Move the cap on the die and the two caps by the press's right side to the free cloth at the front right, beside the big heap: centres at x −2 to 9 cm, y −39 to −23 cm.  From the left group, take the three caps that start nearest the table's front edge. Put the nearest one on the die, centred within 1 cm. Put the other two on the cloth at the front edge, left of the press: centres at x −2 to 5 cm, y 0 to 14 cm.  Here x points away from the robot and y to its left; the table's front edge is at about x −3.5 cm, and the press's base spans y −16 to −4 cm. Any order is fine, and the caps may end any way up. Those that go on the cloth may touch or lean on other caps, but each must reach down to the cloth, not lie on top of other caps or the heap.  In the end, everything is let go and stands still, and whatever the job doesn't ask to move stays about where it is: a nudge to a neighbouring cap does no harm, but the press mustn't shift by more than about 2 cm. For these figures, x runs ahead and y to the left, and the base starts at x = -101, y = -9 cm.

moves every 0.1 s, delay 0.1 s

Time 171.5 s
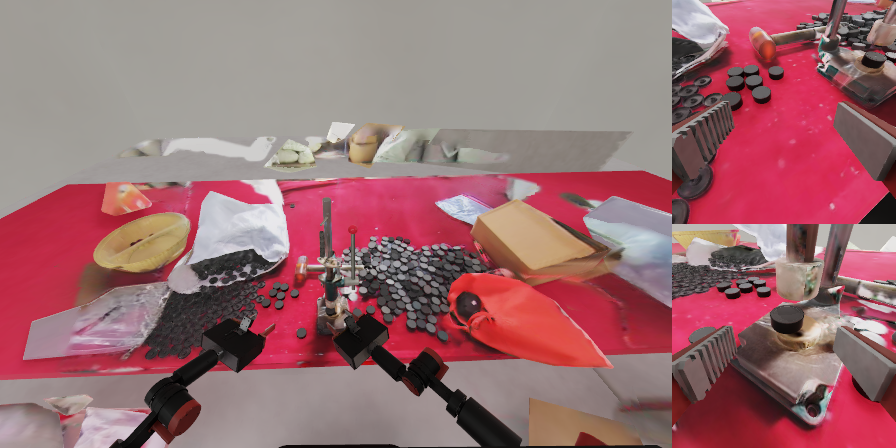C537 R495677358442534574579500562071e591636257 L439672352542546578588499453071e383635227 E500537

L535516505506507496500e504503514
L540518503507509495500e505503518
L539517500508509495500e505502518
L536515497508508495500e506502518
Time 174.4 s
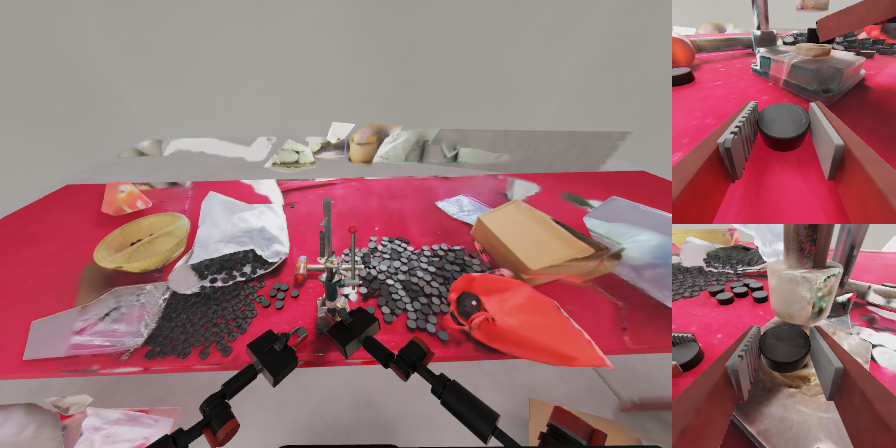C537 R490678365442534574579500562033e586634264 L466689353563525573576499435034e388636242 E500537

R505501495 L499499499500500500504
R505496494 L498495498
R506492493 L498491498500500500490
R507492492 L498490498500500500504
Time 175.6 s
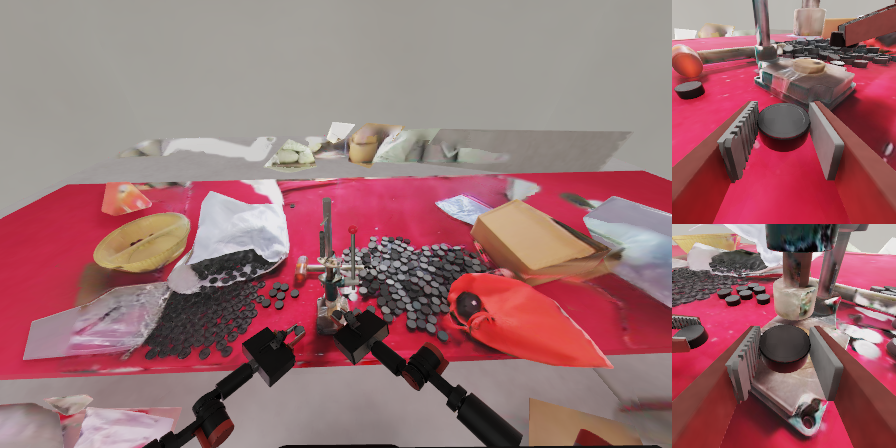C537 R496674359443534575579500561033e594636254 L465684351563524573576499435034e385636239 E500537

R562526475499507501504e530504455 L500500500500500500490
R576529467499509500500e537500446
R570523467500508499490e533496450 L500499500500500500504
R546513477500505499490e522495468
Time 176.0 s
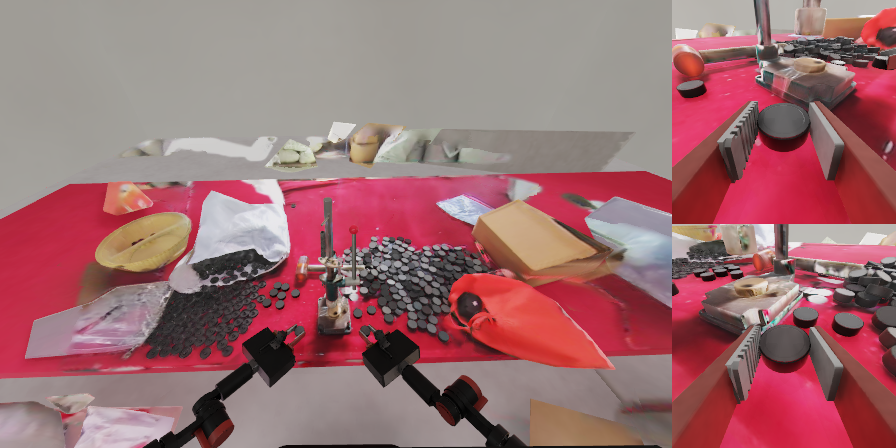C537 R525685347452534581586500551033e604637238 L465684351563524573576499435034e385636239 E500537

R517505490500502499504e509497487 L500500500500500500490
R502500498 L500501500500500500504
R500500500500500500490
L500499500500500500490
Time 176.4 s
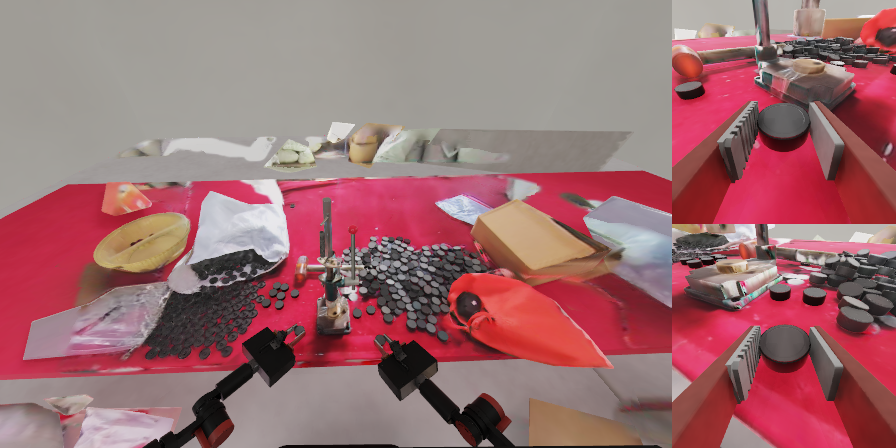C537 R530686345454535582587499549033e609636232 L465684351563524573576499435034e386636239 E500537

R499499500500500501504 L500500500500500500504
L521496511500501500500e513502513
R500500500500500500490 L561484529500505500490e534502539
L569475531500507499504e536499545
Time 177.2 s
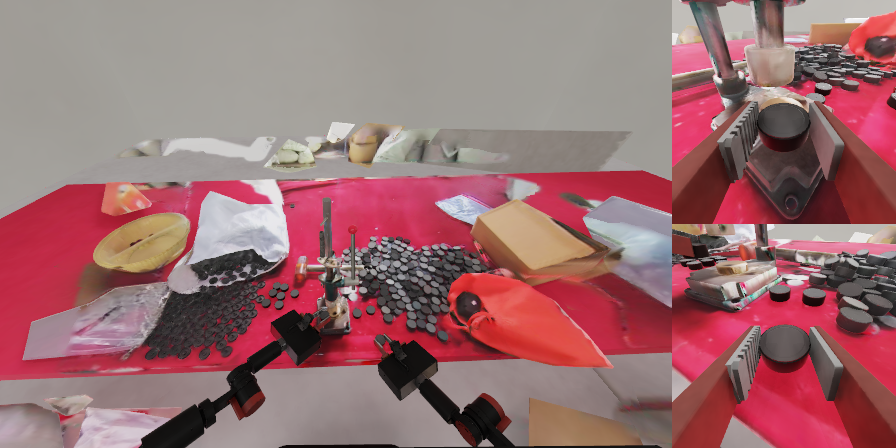C537 R530686345454535582587500549033e609636232 L486677361568524569571500430034e397636253 E500537

R500500500500500500504
L504501505500500500490
R500502500500500500490 L508501509500500500504
R500502500 L509499511
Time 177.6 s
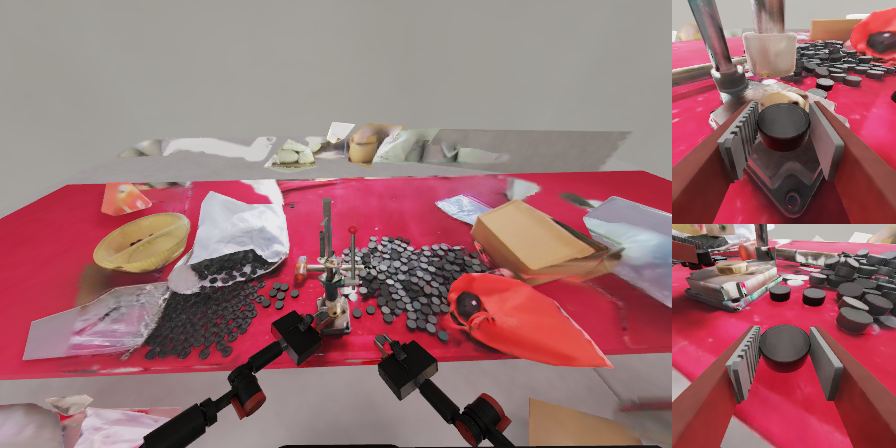C537 R530686345454535582587499549033e608636232 L487679362568525569571500430034e398636255 E500537

R500502500500500500504 L509500511500500500490
R499501500 L509500511500500500504
R499501500500500500490 L509499511
R500502500 L509500511500500500490
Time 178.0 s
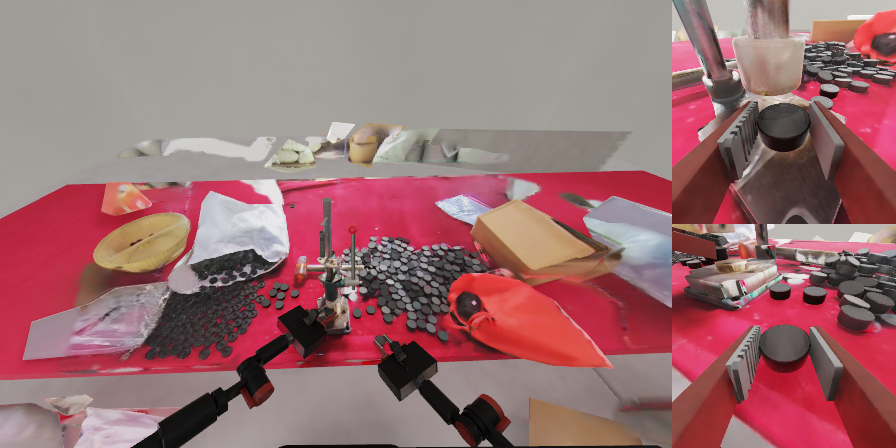C537 R530687345454535582587500549033e608636232 L491679367568525569571499430034e402635259 E500537

R500501500500500500504 L507500509500500500504
R499503500 L504499505
R499505500500500500490 L502500502501500500490
R499503500500500500516 L501500501500500500516
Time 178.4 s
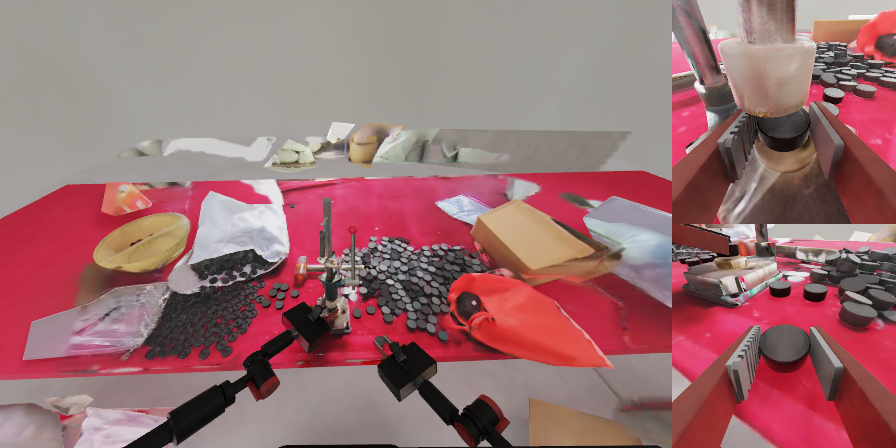C537 R530689345454535582587500549033e608636233 L493679369568525569571500430034e405634262 E500537

R499501500500500500516 L501500501500500500516
R500499499500500500509 L497500497500500500509
R502498499 L495499494
R502498499 L494500493
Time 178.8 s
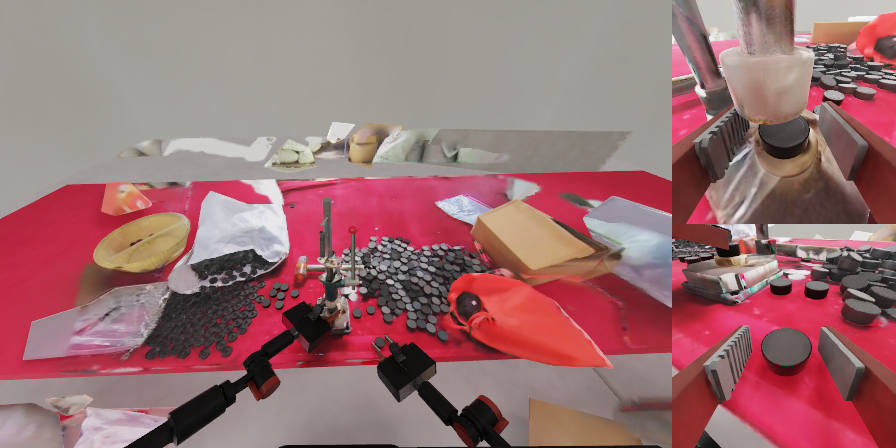C537 R529688345454534582587500549048e608636233 L492678369568524569571500430049e404634261 E500537

R502498499 L495500493
R502499499 L496501495
R501495499 L495496495
R501490498 L493492493
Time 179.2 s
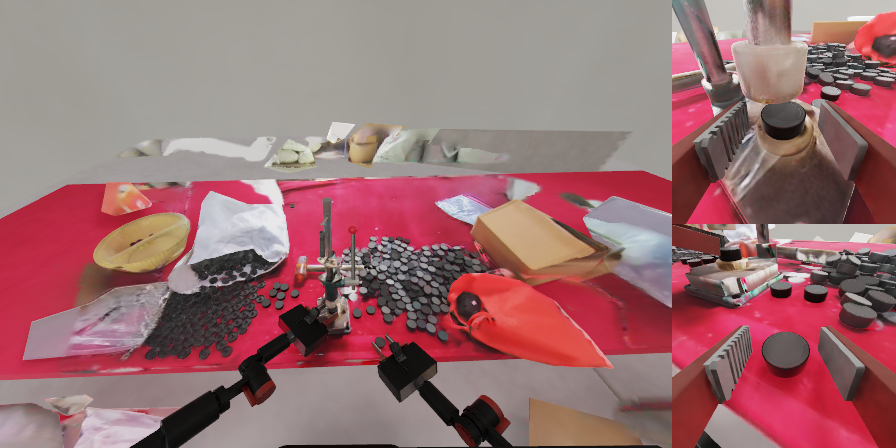C537 R530687344454534582587500550048e609636232 L490677366568525569571499430049e401635258 E500537

R502490497 L492492492
R502490497 L493492492
R501491498 L494493494
R501496499 L496498497
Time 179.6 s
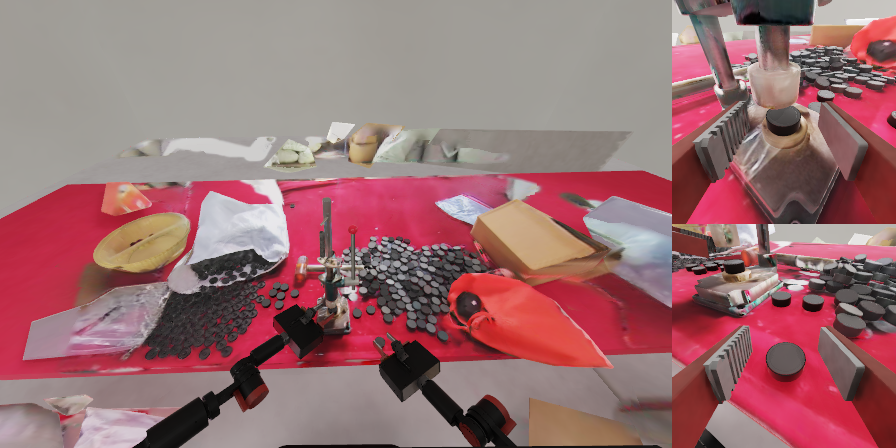C537 R531682343454534582587500549048e610635230 L487674363568525569571499430049e398636255 E500537

hold
hold
hold
R498502507499500499500e496502506
R492505525497502497500e481506518
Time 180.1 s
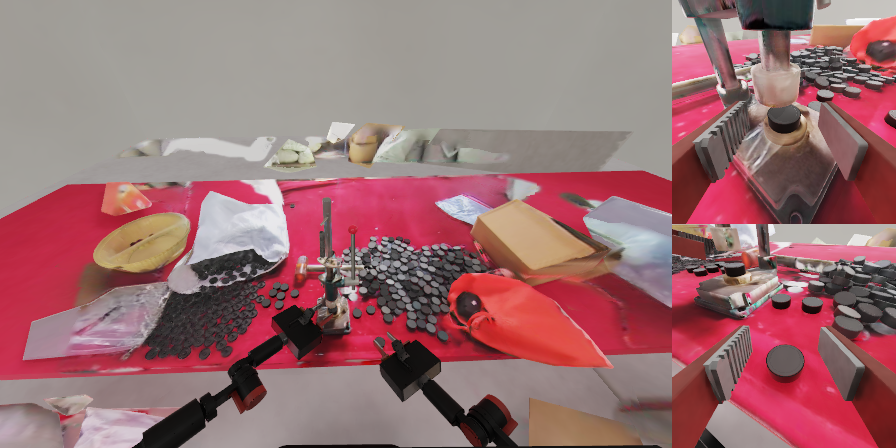C537 R531683344454536581587499550048e606636232 L487674363568525569571499430049e397636254 E500537

R484506542493505496500e463508531
R475504547490505495500e453506540
R470501542490503495500e452501541
R470498530491502497500e458497534
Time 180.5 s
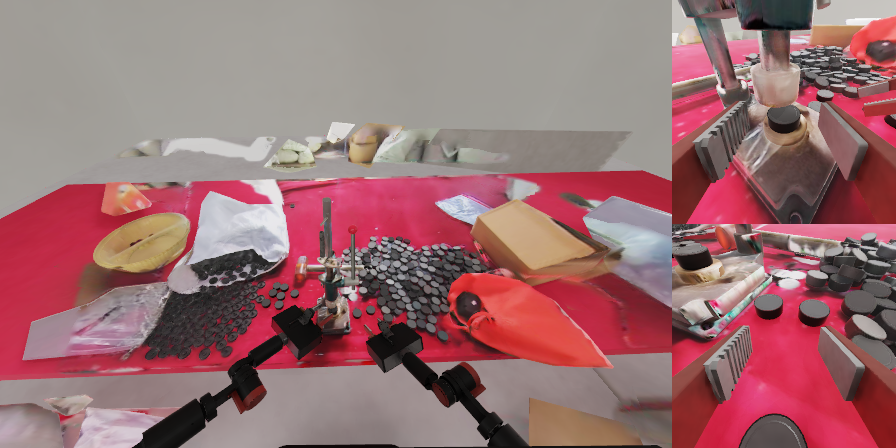C537 R522686362463550578590499544048e593637244 L487674363568525569571499430049e397636254 E500537

R478497517493501499500e473496522
R491498506e489498509
R498499501
hold
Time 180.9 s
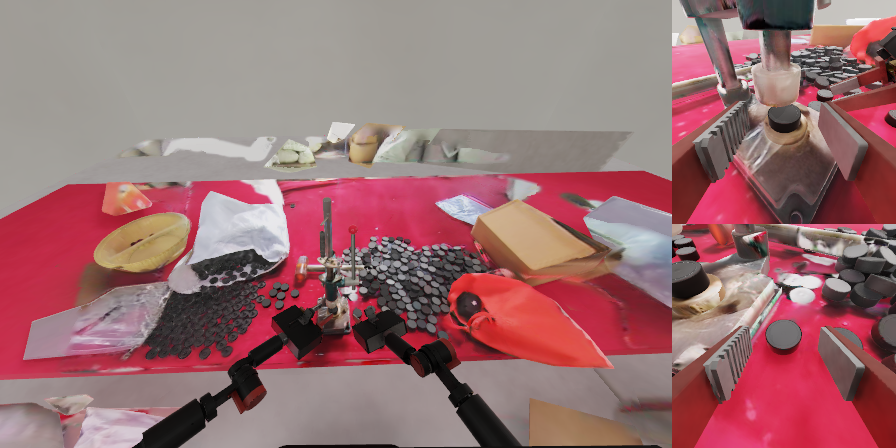C537 R516685366464555576590500543048e584637251 L486674363568525569571499430049e397636254 E500537

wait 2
L488503505499497501500e501501496
L457511518496489503500e498502490
L422521528492481505500e495502485
L402524528491477506500e492501483
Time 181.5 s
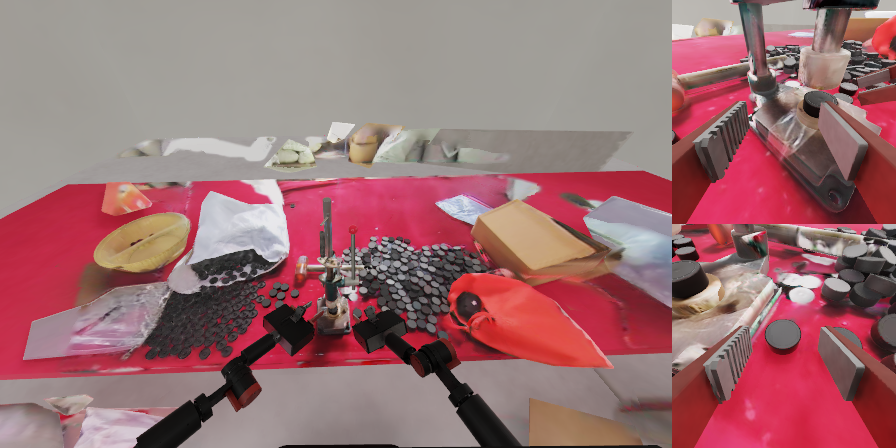C537 R516685366464555576590500543048e584637251 L468679370555532577582498442049e396636250 E500537

L404520520493478506500e492501484
L434512510496486505500e495500489
L475505502498495502500e498500496
L496501500
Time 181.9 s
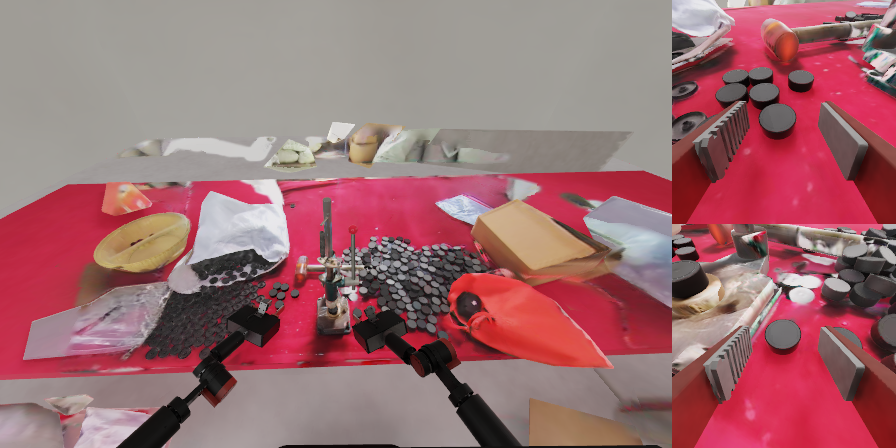C537 R516685366464555576590500543048e584637251 L439685375535541584592500462049e393637246 E500537

hold
hold
hold
R498504502501500500492 L500505502
R496509503500500500492 L500511504
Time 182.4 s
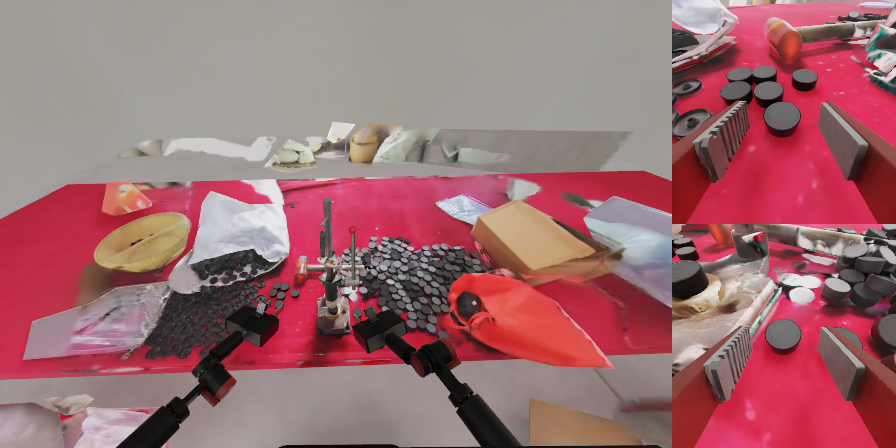C537 R517686366464555576590500543044e584636251 L439686375535541584592499462049e394637246 E500537

R496511503 L500513505
R496508502 L500509504
R496503505 L502503505
R495500509 L503501508
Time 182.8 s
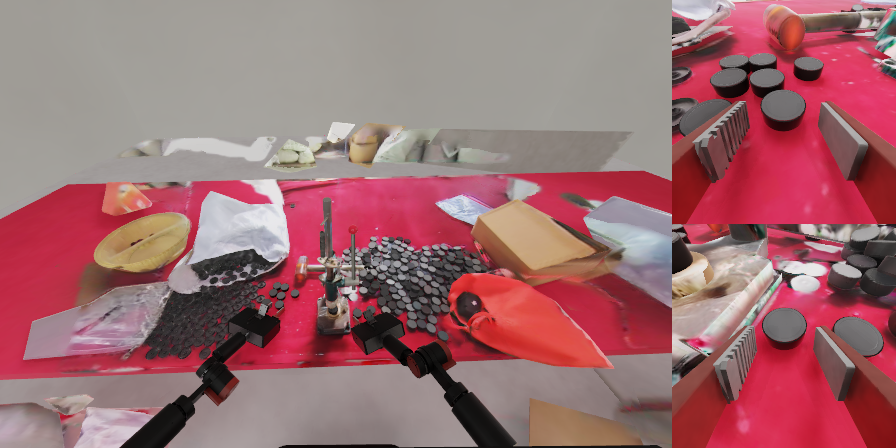C537 R515690368464555575590500543041e582636254 L439690377535542584592499462049e396637248 E500537

R495500509 L503500509
R496500508 L503500507
R497500505 L502500505
R498500503501500500485 L501500503500500500478
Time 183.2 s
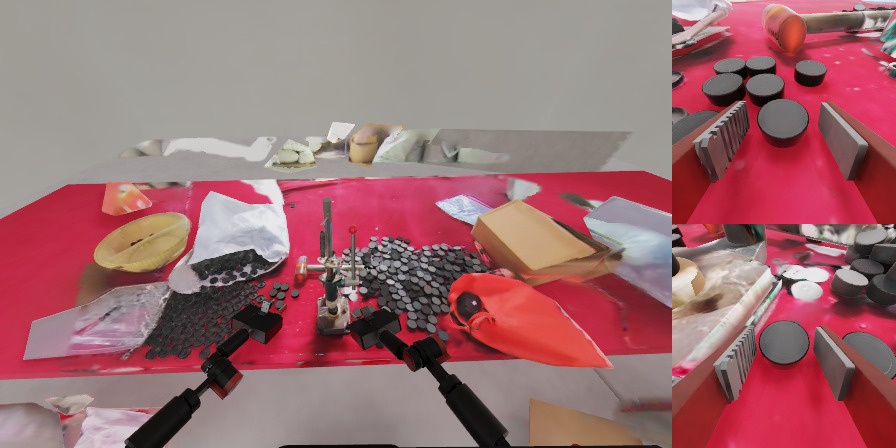C537 R514690371464555575590499543041e581635257 L441690380535542584592499462049e398636251 E500537

R498500502500500500485 L501500502500500500478
R499499501500500500493 L501500501500500500487
R500500501500500500493 L500500501500500500493
R500494499500500500493 L499494499500500500494
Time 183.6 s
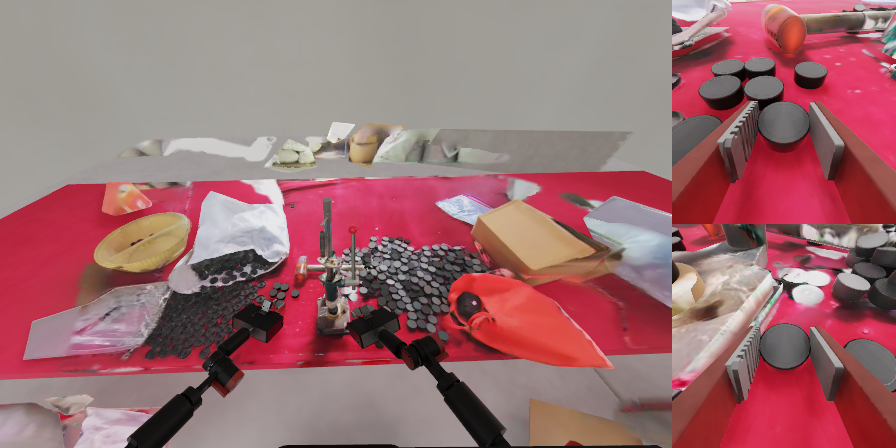C537 R513690372464555576590499543033e580635257 L441690381535542584592499462034e398636251 E500537

R501488498 L499489498500500500494
R502486498 L499488497500500500504
R502487496 L499488496
R501490497 L499489497
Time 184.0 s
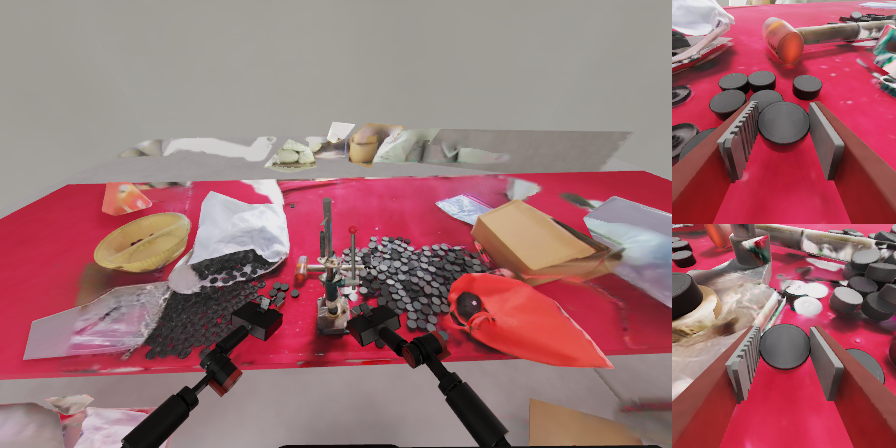C537 R513684371464554576590500543033e581635256 L441684380535541584592499462034e395636250 E500537

R500496499 L499495499
hold
hold
hold
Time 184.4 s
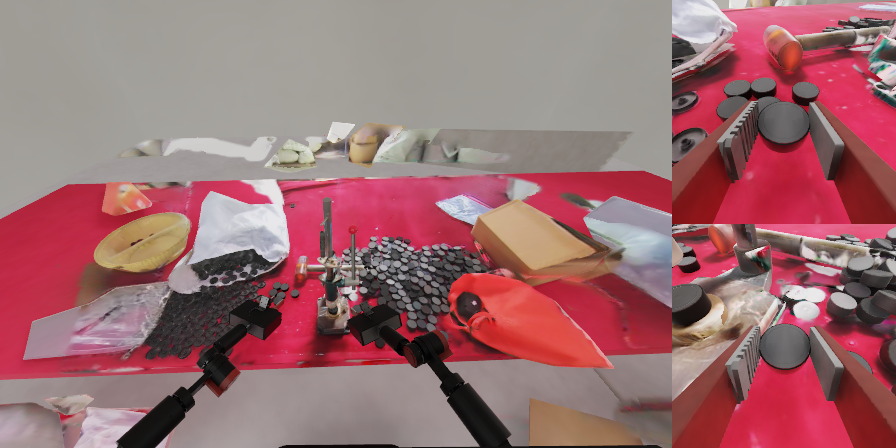C537 R513683371464554576590500543033e582636252 L441683380535541584592499462034e394636250 E500537

R508501494e506502492
R529502481499501502490e516506473
R552501467498503502490e525507452
R564498459499503500504e529504442
R559494460e527499446
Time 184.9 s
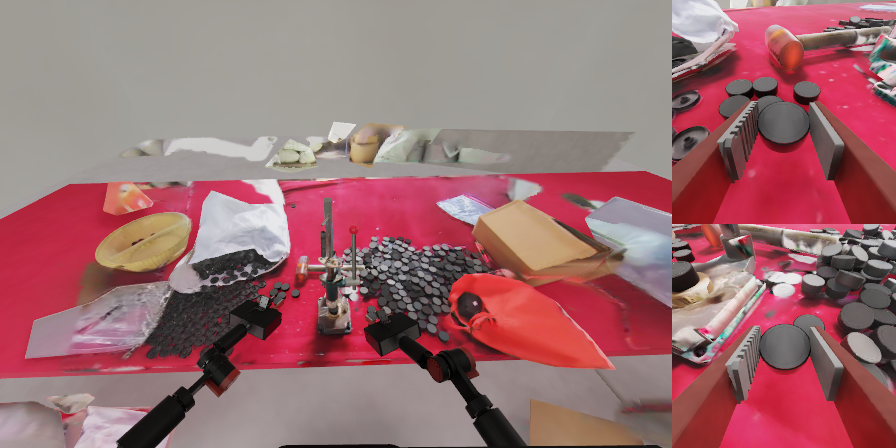C537 R532682359465554576591501541033e589637240 L441683380535541584592499462034e394636250 E500537

R539495473500501499490e518497464
R516499489e507498486
R503502497500500500504
hold
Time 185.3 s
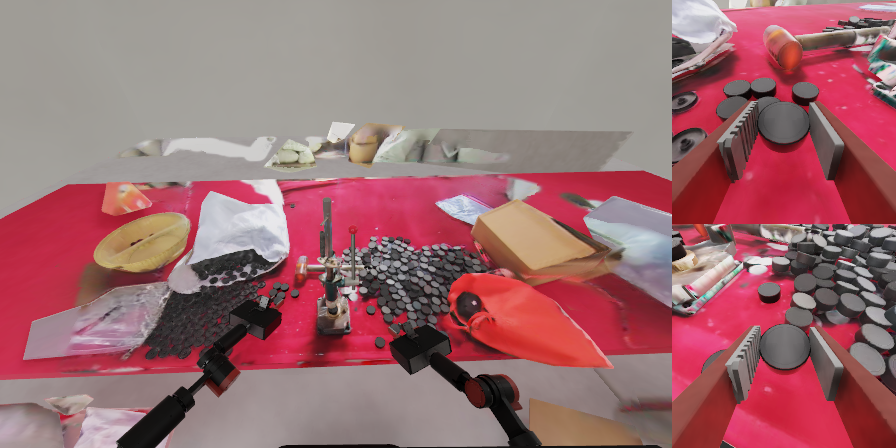C537 R543681352466555577592500540033e595637228 L441683380535541584592499462034e394636250 E500537

R500499500500500500490
hold
R500500500500500500504
L508503482501505501500e491501489
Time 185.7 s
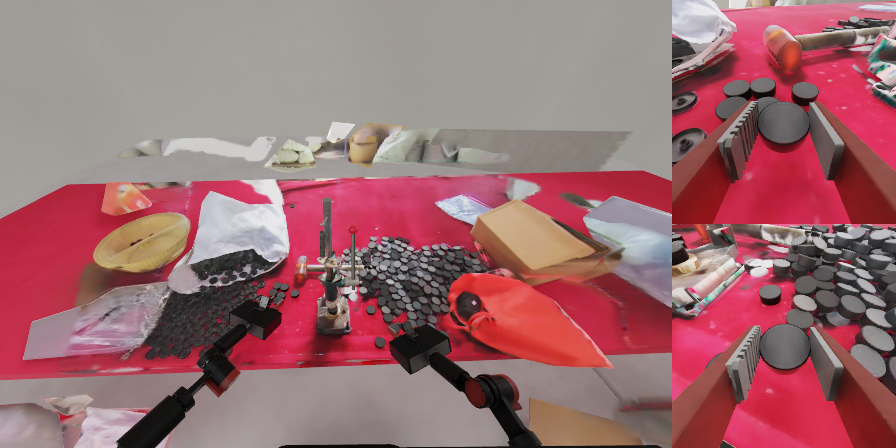C537 R542680352466555577591500540033e595637228 L441683380535541584592499462034e391636246 E500537

R500500500500500500490 L529509436501516502500e470500465
L546512397500523501500e456495449
R500500500500500500504 L538510409498519499500e465493458
L515505459499509500500e485496483
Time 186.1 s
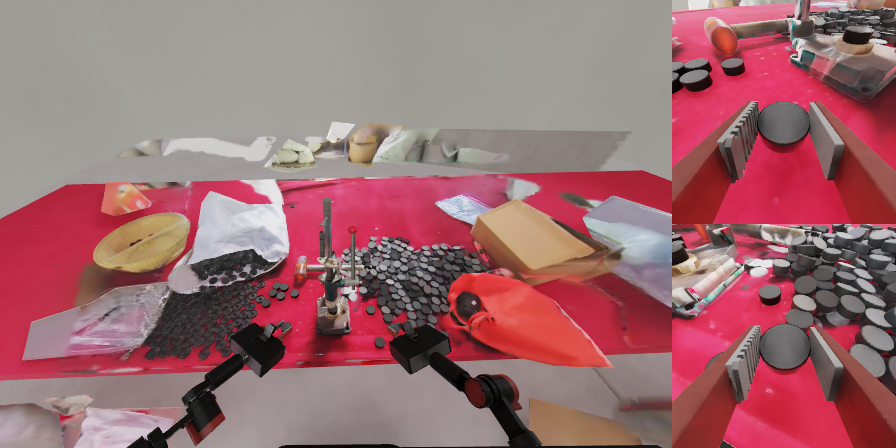C537 R542680352466555577591500541033e595637228 L456686346556541572579500439034e382635235 E500537

R500500500500500500490 L502501493
hold
R500500500500500500504
hold
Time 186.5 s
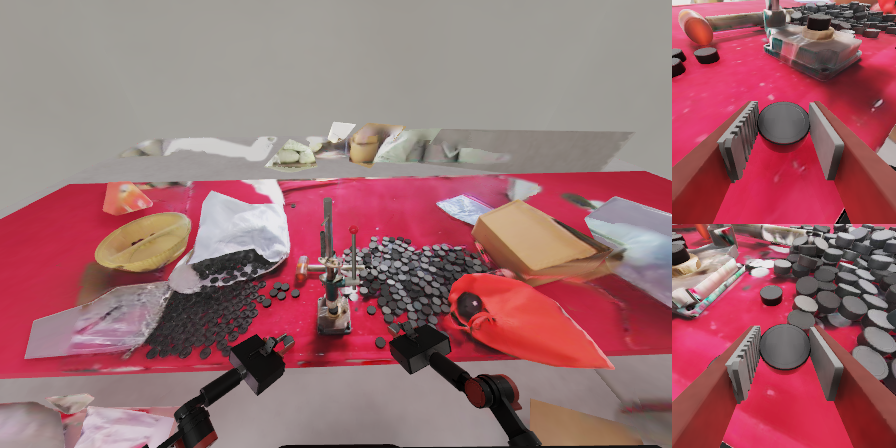C537 R542680352466555577591500540033e595637228 L456687344557541571578499437034e379634232 E500537

R500506500500500500490 L500502500
R500512501 L500504500
R500513500500500500504 L500504500
R500511500 L500504500
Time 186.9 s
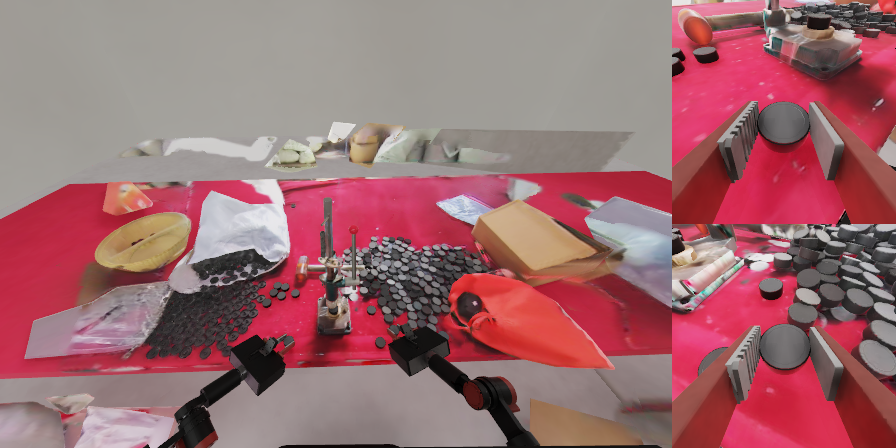C537 R542684352466555577591500540033e596637229 L457688344557541571578499437034e379634232 E500537

R500510501500500500490 L500503500
R500509501 L500502500
R500508500500500500504 L500502500
R500507500 L500502500
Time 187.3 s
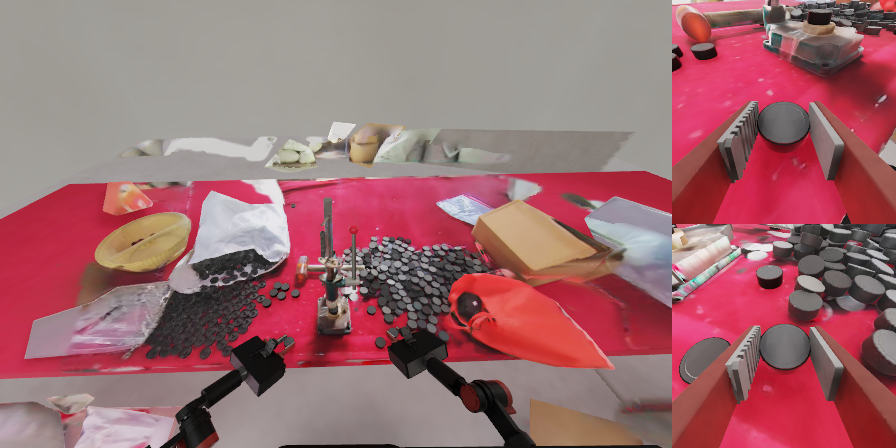C537 R542689352466555576591500540033e597637230 L457689344557541571578499438034e380635232 E500537

R500504501500500500516 L500502500500500500516
R500501501500500500516 L500502500500500500516
R501494499500500500508 L499494499500500500508
R501488497 L498488498
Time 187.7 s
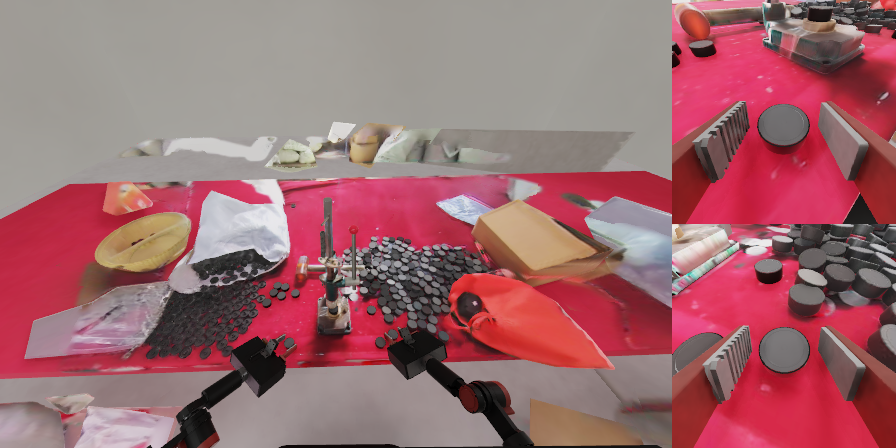C537 R542688352466555576591500541048e597637230 L457688344557541571578499438049e380634232 E500537

R501487497 L498487497
R501488496 L498488497
R501489497 L498490498
R501495499 L498495499
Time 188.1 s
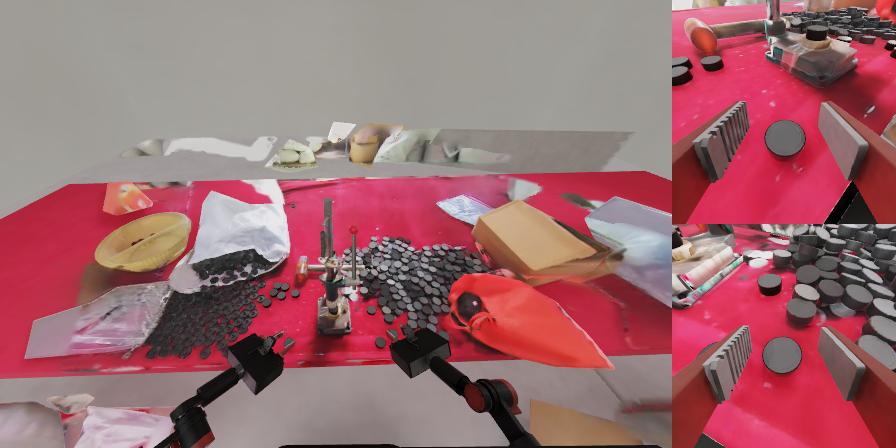C537 R543683351466555577591500541048e597637228 L456683344557541571578500438049e377634231 E500537

hold
hold
hold
R498498503501501500500e495500500
R493495513504502502500e485501503
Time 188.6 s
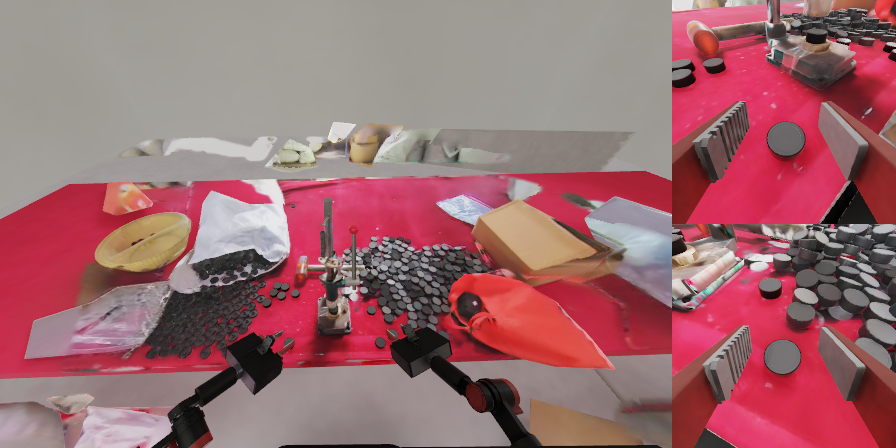C537 R543682351466554577592499540048e594637228 L456682343557541571578500438049e377633231 E500537

R487492524507504504500e474501507
R485490530509507506500e465500510
R484490532510509506500e458498512
R485493530508512505500e453495513
